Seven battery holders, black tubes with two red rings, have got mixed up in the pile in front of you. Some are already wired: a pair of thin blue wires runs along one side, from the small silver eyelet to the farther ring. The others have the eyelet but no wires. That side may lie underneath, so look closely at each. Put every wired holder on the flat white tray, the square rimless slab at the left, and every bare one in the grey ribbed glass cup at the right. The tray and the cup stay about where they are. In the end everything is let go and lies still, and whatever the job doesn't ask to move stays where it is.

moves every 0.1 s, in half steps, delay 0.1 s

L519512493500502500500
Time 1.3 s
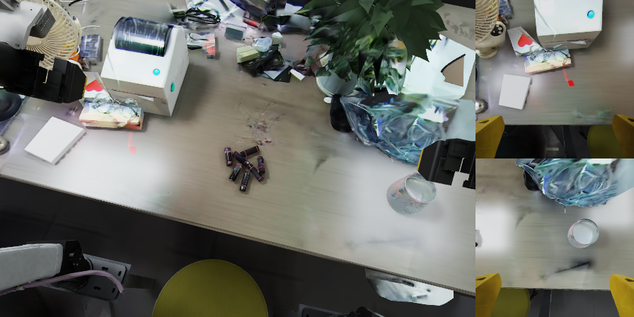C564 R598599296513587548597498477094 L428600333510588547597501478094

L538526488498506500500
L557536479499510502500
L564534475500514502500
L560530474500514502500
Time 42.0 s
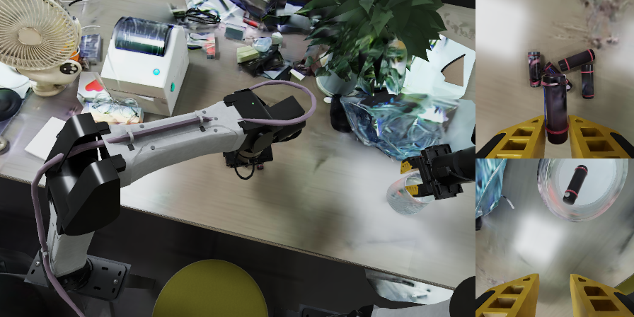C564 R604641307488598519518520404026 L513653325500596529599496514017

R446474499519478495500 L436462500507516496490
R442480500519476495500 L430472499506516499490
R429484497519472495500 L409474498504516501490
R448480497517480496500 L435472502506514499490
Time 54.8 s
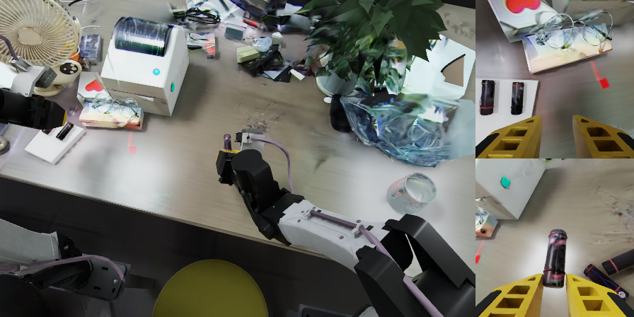C564 R507656330467550580591540513018 L409646343535587535592475470025

R493448498496492542490 L593476470499492455505
R496450499497492538490 L586478472498492459500
R496448499496492540490 L587476476497492457500
R493446498494490543490 L589476477499492455500
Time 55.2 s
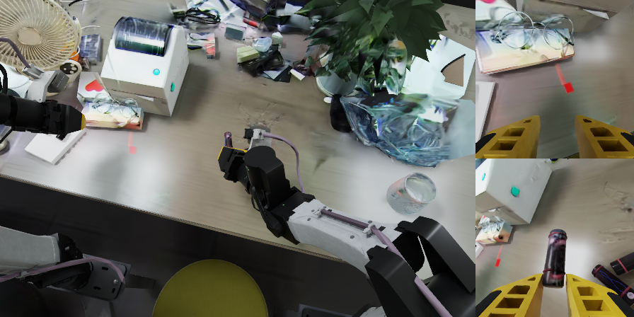C564 R507654330459548578584552513018 L420644339548581535588459474029

R495448497495492538490 L580478475498492459500
R495448495495492538490 L584476474495492456505
R494446493496490540490 L591474475493492454505
R495448495497492536490 L582476473491494457500
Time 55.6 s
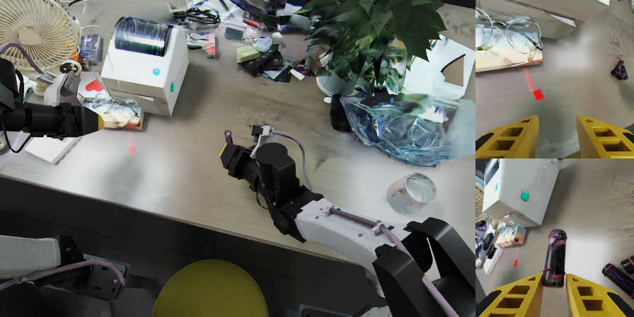C564 R507651330449543574574567512018 L433643337561571536579443478033

R497448495495490538490 L583476470489494455500
R497448495494490541490 L586476474490494453500
R499450494495490536490 L579478471487496456500
R498452492493490537490 L580478467482496453506
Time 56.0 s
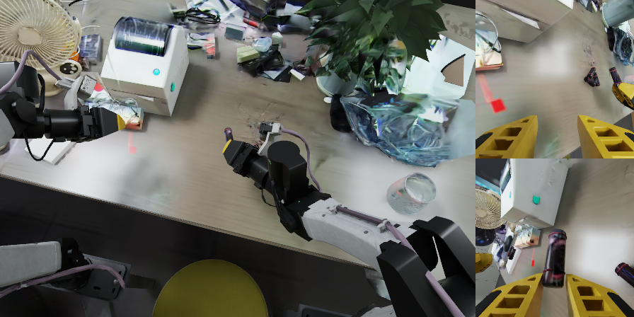C564 R508648330440537571562578511018 L446641336572559537568430479034

R498450492493488539490 L585478470481496451506
R498452492492488535490 L576482468479496458500
R500456492490488535490 L577484464472498456500
R499458490490486535490 L580486467472498454500
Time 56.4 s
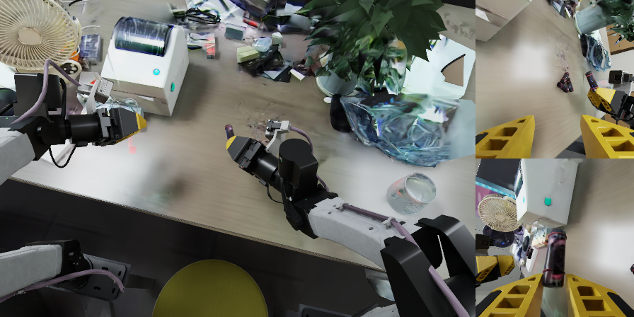C564 R508644330433530568548587509018 L459638335581544538554418480039

R500462492492488533490 L570492466469498458500
R501468489488488532490 L570498466461500458500
R501474489486486535490 L574496473464500457500
R502480491487488530490 L564504475464500464500
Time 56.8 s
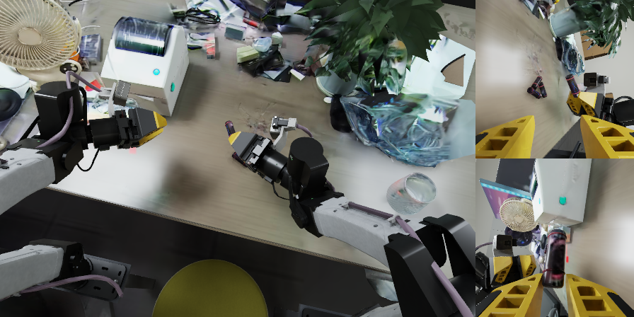C564 R509639330426521564533594508018 L472633334590526536535409479039

R501484489485486531490 L562522478452500467500
R501486489483486531490 L562524490457498470500
R504484491485486529490 L559522495462498473500
R504488491484486525490 L546528501462496481500
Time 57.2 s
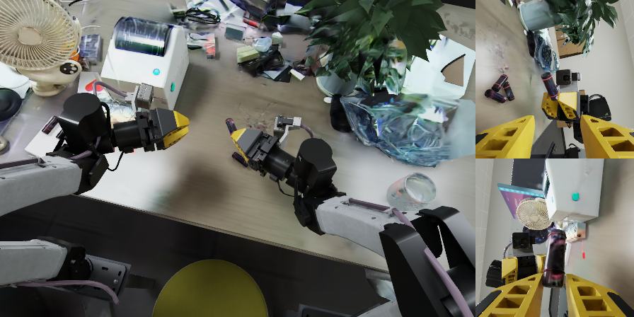C564 R510637330421512561520598506018 L484631332595511531517403483039

R504490491487488520490 L534524504467494486500
R502490491490490517490 L527518508477494489500
R502492491491492515490 L523512509483494492500
R502492493493492512490 L519510510488494495500
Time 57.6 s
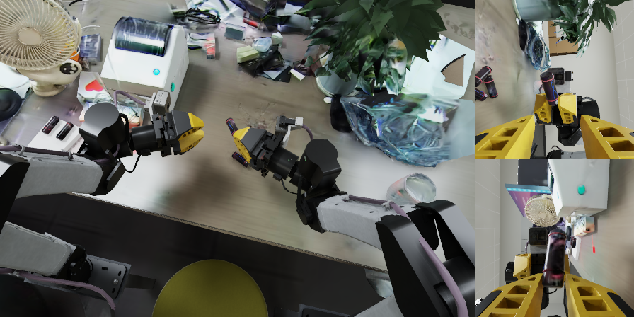C564 R510635329418507556509600501018 L492633331596504528506400496039

R503494495492494510490 L515504511493494496500
R503492497494494510490 L516500513497496495500
R503492497496494509490 L516496514499496494500
R503492497496496509490 L516496514499496496500
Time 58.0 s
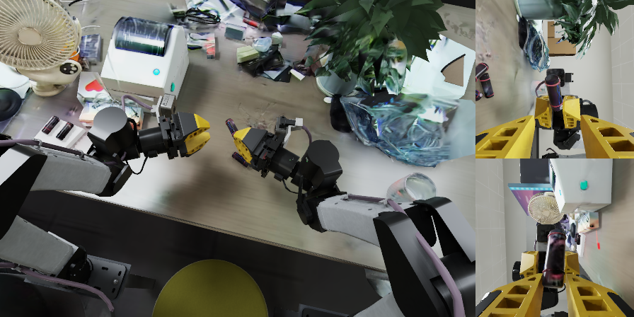C564 R510635329416504554504600499018 L495634331596503528503400501039

R503492497496496507490 L513494511
R503494497497496505490 L507494511
R503494497 L502494510
R502494500 L501496510
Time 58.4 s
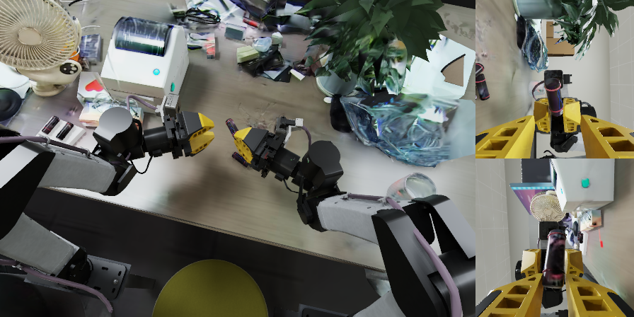C564 R511635329416503553502600497018 L497634332596502529502400502039

R502494500 L500496508
R500496500 L500496508
R500496500 L500496506
L501498504
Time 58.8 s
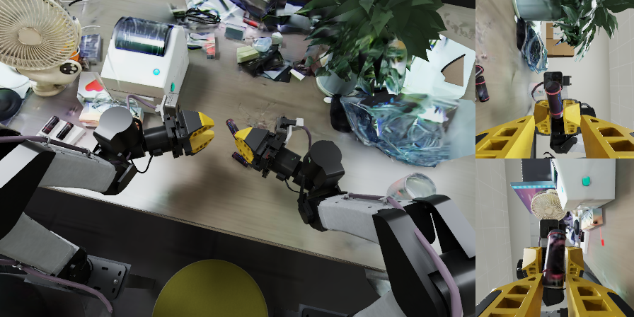C564 R511634328415502553501600497018 L497634332596502529502400502039

hold
hold
hold
hold
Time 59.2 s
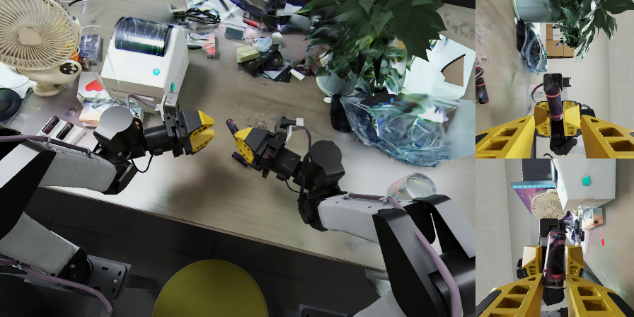C564 R511634328415502552501600497018 L497634333595502530502400501039

L519504501
L538508503
L534508504
L529506507500498498500
L526502512
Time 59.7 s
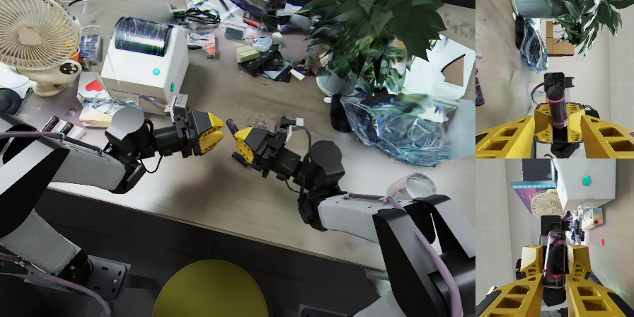C564 R511634328415502552501600497018 L502635332596502528502400501039

L528504512
L523504509
L516504506
L514504507
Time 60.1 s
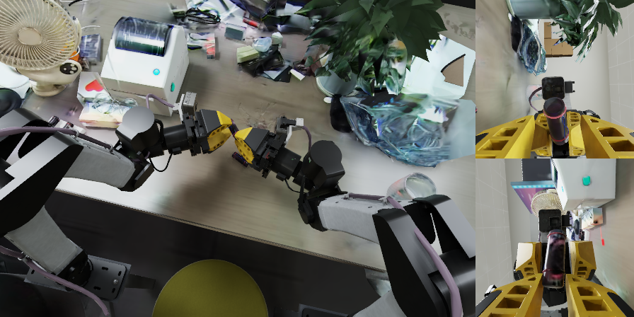C564 R511634328415502552501600497018 L507635334596500529501400500039

L514504507
L514504507
L516506506
L512508505494498501500
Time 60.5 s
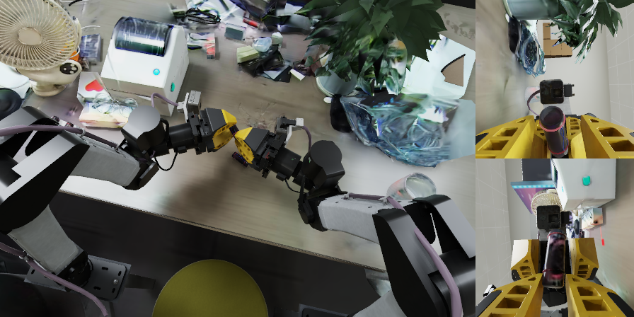C564 R511634328415502552501600497018 L510634335596500529500400499039

L507508504495498503500
L500506502494498501500
L499504502
hold
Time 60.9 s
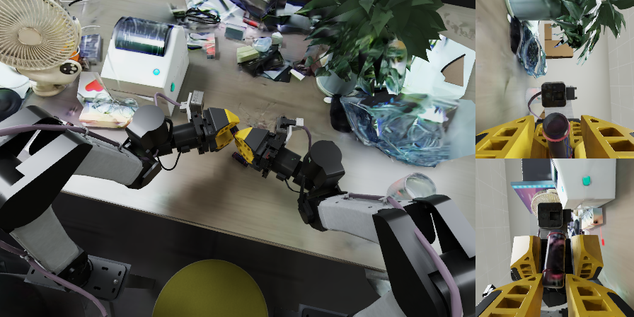C564 R511634328415502552501600497018 L511635336595501530501400500039

hold
hold
hold
hold
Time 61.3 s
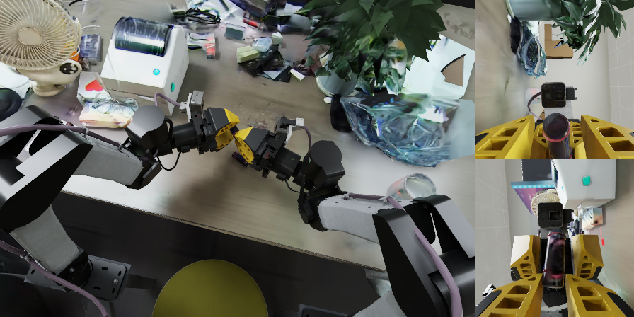C564 R511634328415502552501600497018 L511635336595501530501400501039

L500502498498500500495
L500502500500500502495
hold
hold
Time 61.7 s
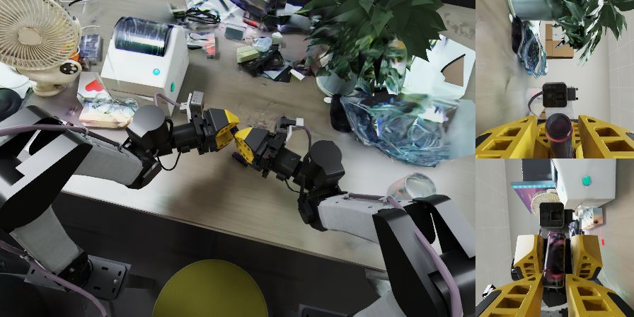C564 R511634328415502552501600497018 L511636336595502530501400502035

hold
hold
L500498498502500500475
L500498498502500500475
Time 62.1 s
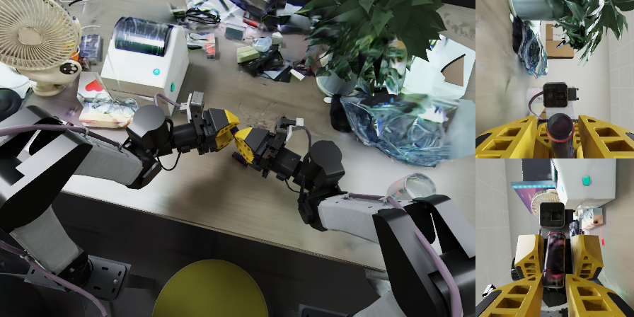C564 R511634328415502552501600497018 L511636336595502530501400502035

L500500498500500500488
R500496500 L500502498500500502492
L500502498500500502492
L500502498500500502492
hold
R500496500
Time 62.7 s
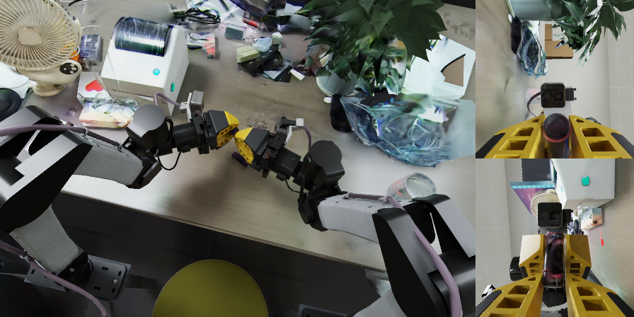C564 R511635328415503552501600497018 L511635336595501530501400502018

hold
hold
hold
hold
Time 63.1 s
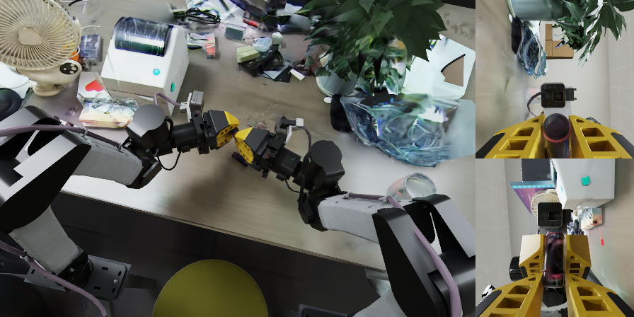C564 R511635328415503552501600497018 L511635336595501530501400502018

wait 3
R500498500500500500517
R500498500500500500517
R500498500500500500511
hold
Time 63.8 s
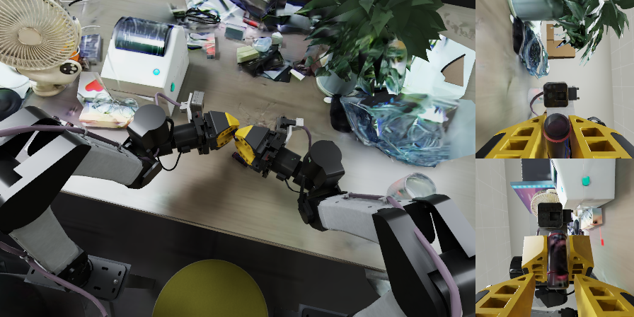C564 R511635328415503552501600497033 L511636336595502530503400500018

hold
hold
R507498496 L474498494
R516498490 L450498490
R525498485 L427498488500500508490
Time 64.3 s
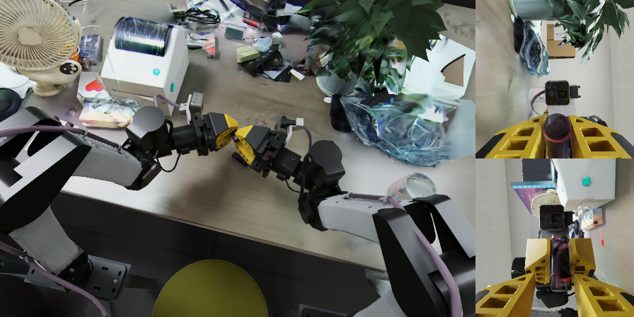C564 R511634328415502552501600497033 L510636335595502530502400500018

R532500481 L411498492503500520490
R527512475 L425488490509502520490
R523524469490498494500 L429476487520506522490
R527526468487498491500 L424484486522508529490
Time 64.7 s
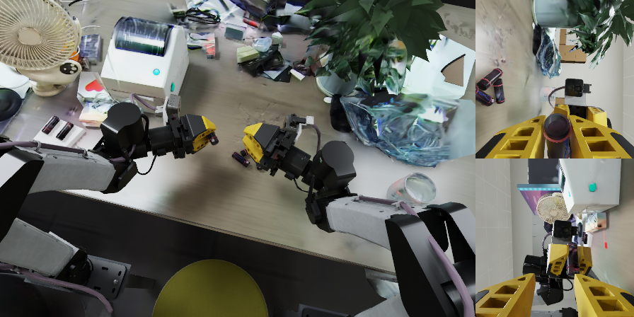C564 R516631328416500554500600500033 L497638334593515533513401506018

R526522471489498490500 L431486489523508527490
R523520469491496488500 L430478493530512528490
R523526469485496483500 L427478496528514530490
R521526470488496485500 L436468506531512525490
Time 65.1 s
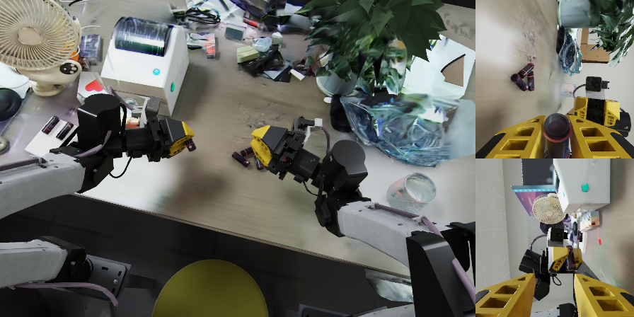C564 R520631326416507554505600494033 L483642330589534532532406510018

R524518471494496483500 L437450514541516525490
R524522471491496482500 L431456511538516527490
R520520474492496485500 L437460514537516526490
R521510478496496484500 L435460519540518527490
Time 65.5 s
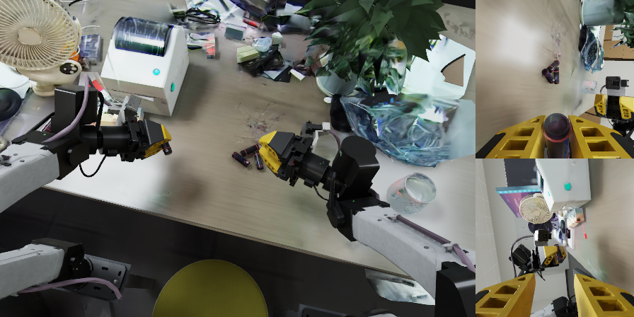C564 R524633323417517553512598487033 L472643329583547530547412508018

R524510480494496483500 L428464518535518530490
R521504484498496486500 L433466521534516527490
R520492491502494485500 L430472526535516530490
R522496488498494484500 L420482525528516536490
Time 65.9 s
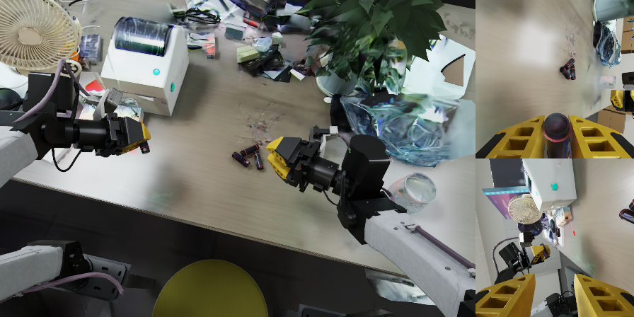C564 R528634319419528552520596481033 L460640329576558529561421498018

R520496489500494485500 L426488525525514533490
R520494489502494485500 L421490529526516537490
R522496488498494484500 L416492526522516538490
R520498491498496486500 L422492524519514534490
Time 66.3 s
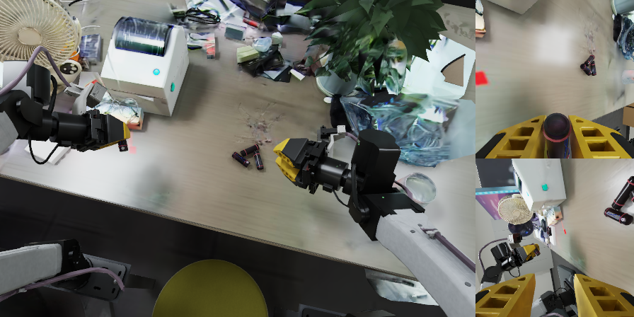C564 R532634318421535550527593477033 L449640329568568528572431491018

R521494493500496485500 L418494525520514536490
R524498490498496484500 L411494523516514539490
R523500492498496486500 L419494523513512536490
R526498496500496485500 L415496524511514536490
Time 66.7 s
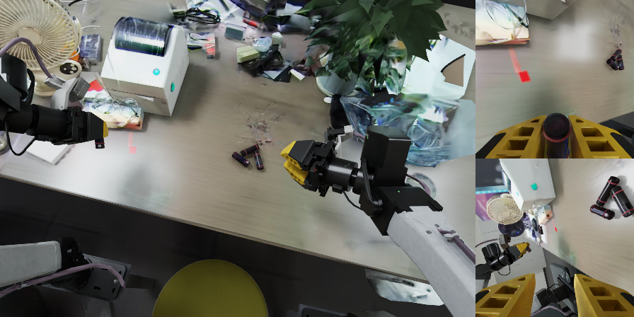C564 R536633315423544547534590472033 L435640331554579528584448483018

R527500493497496482500 L411496523508514539490
R525500494498498484500 L417496521507512535490
R526500497499498482500 L413496522507514537490
R530502495497498482500 L406498522504514538490
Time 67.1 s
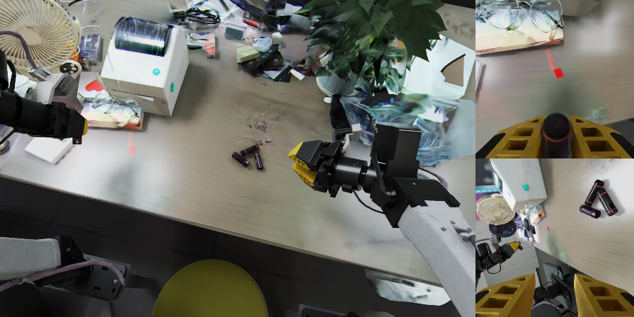C564 R540633314426551544541586469033 L423640333540587528591465477018

R526504497497498482500 L417498521503512534490
R528506497497498482500 L412498520501512535490
R530508496493498481500 L408498521501512537490
R528510497494498483500 L415496522501512535490
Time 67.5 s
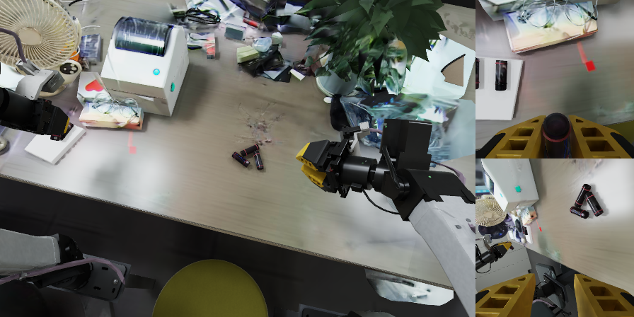C564 R544631312430558542547581466033 L411641336526593526594482472018

R529512499494498483500 L412504520499512535490
R528518497489498482500 L413508522499512535490
R529520499490498484500 L413510522498510533490
R521520503493498487500 L438504518500508523490
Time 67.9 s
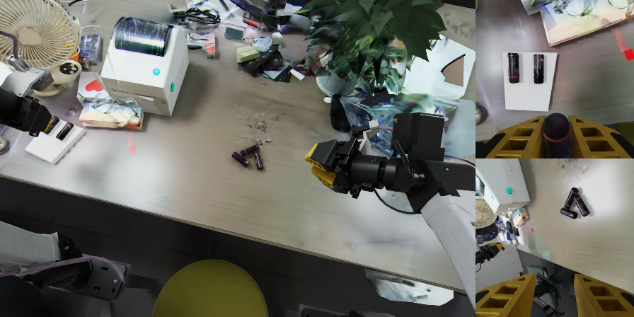C564 R548630311434564541553577464033 L401642338513596524594496467018

R518520499491498490500 L454510514501506518490
R518520497490498492500 L462516514502504514490
R518520497492498494500 L466524511499502513490
R516520500492498494500 L471530501496502507490
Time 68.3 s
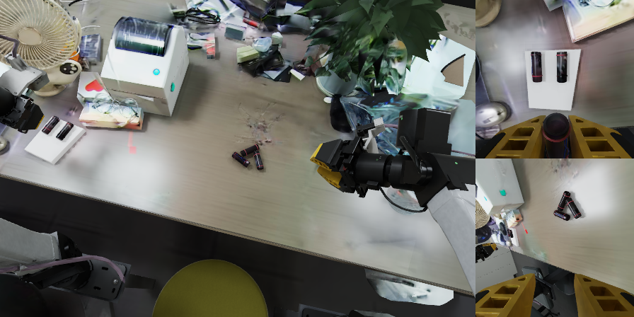C564 R552630311438568540557574463033 L393644341501597525592509462018

R514520497491498496500 L476534496493500506490
R512518499491498496500 L478530495495500503490
R510518498491498496500 L481528497495500503490
R510518498491498496500 L481528497495500503490
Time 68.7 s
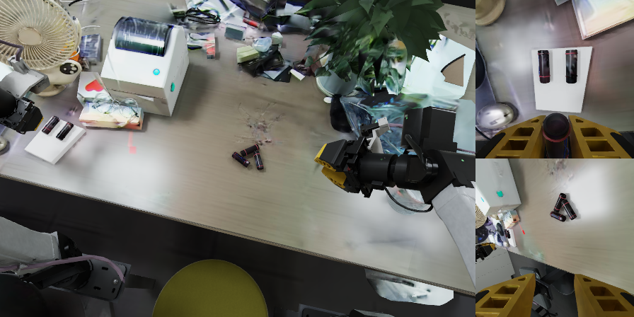C564 R554630311439569539558572463033 L391647342497597525591513461018

R510520498491500496500 L481528497495500503490
R508520500491500498500 L484526494494498501490
R506520499491500498500 L486520493
R504520499492500500500 L488516495
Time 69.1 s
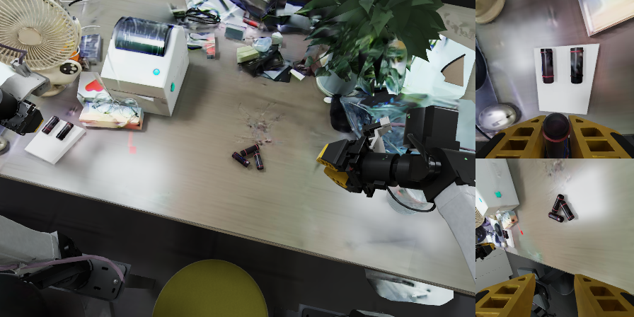C564 R554630311440570539559571463033 L390649342495597524591515460018

R503520497492498500500 L489514497
R501520498492498500500 L491514496
R502516500494500500500 L491512496
R500508500 L493510496
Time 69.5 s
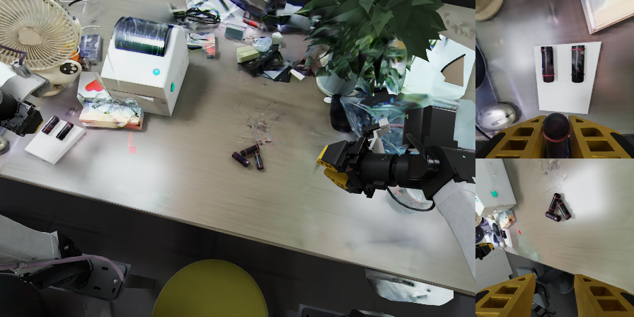C564 R555631311440571537560570461033 L389650341495597523591514461018

R500504498 L496506499
hold
hold
hold
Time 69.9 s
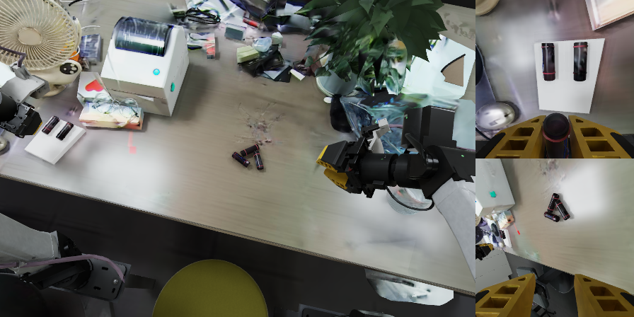C564 R555632311441572537560570461033 L388651341495597522591514461018

hold
L502518500495500497490
L502538500491500496490
L504558499486500493490
L505562497483500492490
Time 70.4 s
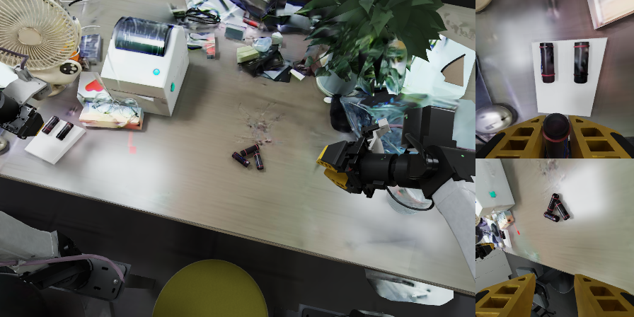C564 R555632311441572537560570461033 L388654341496598519591511461018

L505556497486500493490
L504538499491500496490
L504528499493500496490
L504524501493500498490
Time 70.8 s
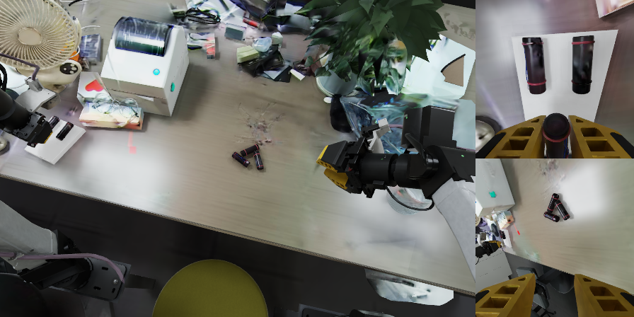C564 R555632311441572537560570461033 L388663341500599512592505460018

L502520501
L502516501496500499490
L502514501
L504516501496500499490
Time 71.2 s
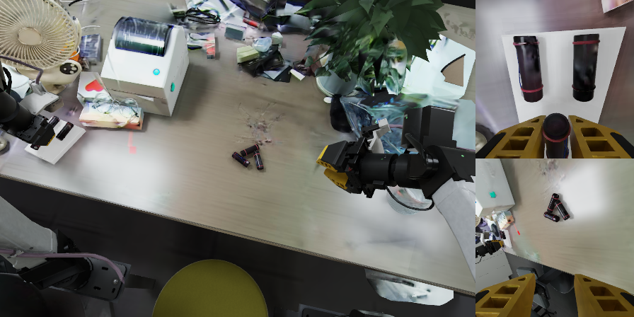C564 R555632311441572537560570461033 L388667341501600509592503460018

L504512501
L504514499
L504514501496500499490
L504514499
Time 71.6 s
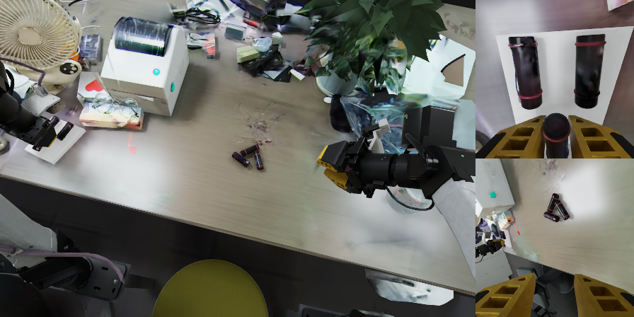C564 R555632311441572537560570461033 L388669341501600508592502460018

L504510499
L504502501
hold
hold
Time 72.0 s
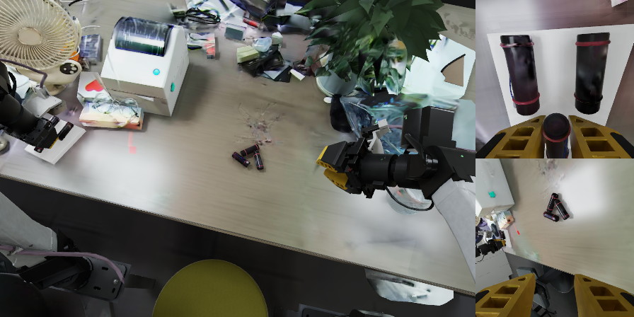C564 R555632311441572536560570460033 L388670341502600506592501460018

L502500501500500500514
L500500500500498500508
hold
hold
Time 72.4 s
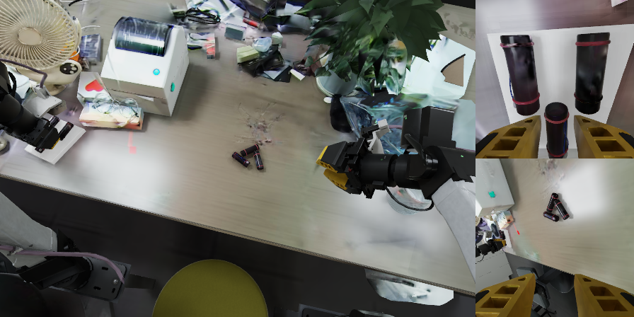C564 R555632311441572536560570460033 L388670341502600506592501460026

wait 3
L500486502502500501500
L499474504507500502500
L498456507512500505500
L498438507516500506500
L496416509523500511500
L497404511526500512500
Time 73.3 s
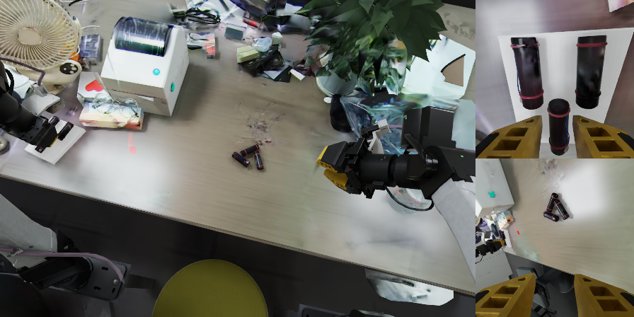C564 R555632311441572536560570460033 L388667342500600510592504460025

R520502497 L518406497520498507500
R542506493 L538410488513496503500
R544506493 L541426492511496501500
R551506497504494501500 L555444490513494503500
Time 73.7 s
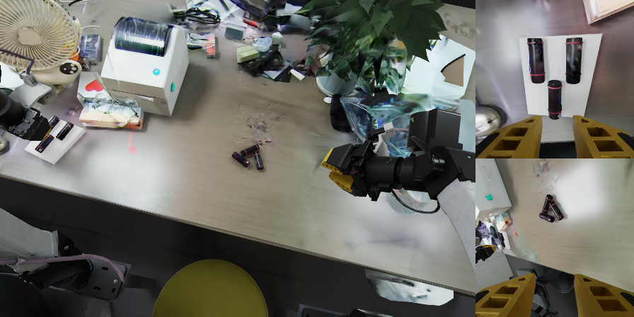C564 R559633309442573536559568457033 L391655340498599516592508462025

R559504495507492502500 L566456485513490501500
R572500500509492502500 L582464473510488499500
R554488509515490500500 L561472480510488499500
R556484517518488499500 L560480476508486500500
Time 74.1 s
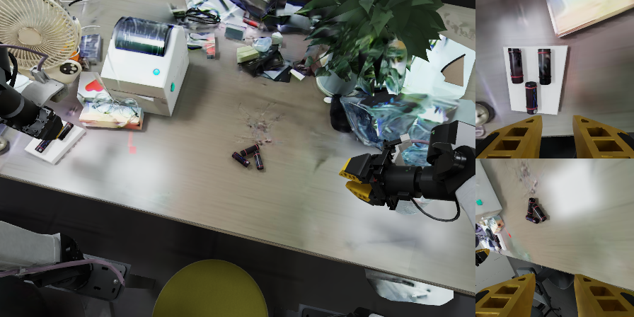C564 R568637306441574533557567452033 L400650338497598520593510464025

R566486516516490500500 L567486471508486498500
R583490518516492498500 L581486469510486498500
R563490519516492498500 L559484481510486499500
R563490521516490498500 L558484483512484499500
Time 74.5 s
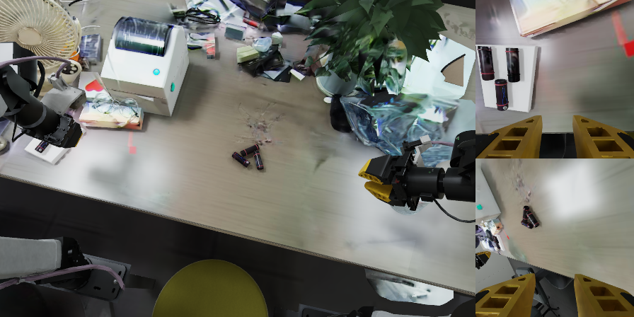C564 R581639306441573534557568454033 L413649333497598522594510468025

R569490521514490498500 L565488481512484499500
R587494525516492498500 L578488474512484497500
R568494522516494496500 L558486483510484498500
R538490519516492496500 L556488484510482498500
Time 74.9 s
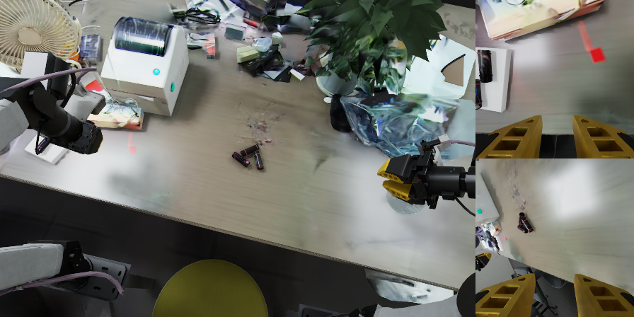C564 R592640308440573534558568455033 L425649330498597525596509472025

R514486515512494497500 L562490482510482498500
R508484515510496499500 L577490478512482497500
R507486513508498500500 L554488486512482497500
R507486513508498500500 L555488488512480497500
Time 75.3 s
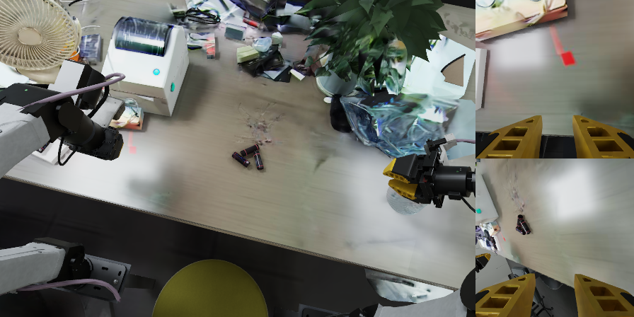C564 R594640308440572535559569458033 L437649327498596527597509476025

R507486513508498500500 L561488489512480499500
R505490511506498500500 L577488485514480497500
R504494507 L554490492512480497500
R501496504 L553490497512478497505
